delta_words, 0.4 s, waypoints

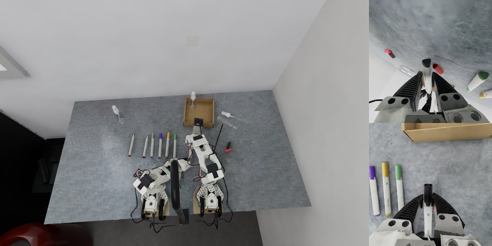R 29 825 354, -11 93 36, 98 16 -9, 11. L -3 853 274, 51 67 54, -86 44 26, 11. Camera 891, -2 88 48, 100 2 0

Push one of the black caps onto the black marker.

R left 2 down 10 near 14 tipaway 1 tipleft 1 close 11 L right 1 up 3 away 3 tipaway 0 close 11
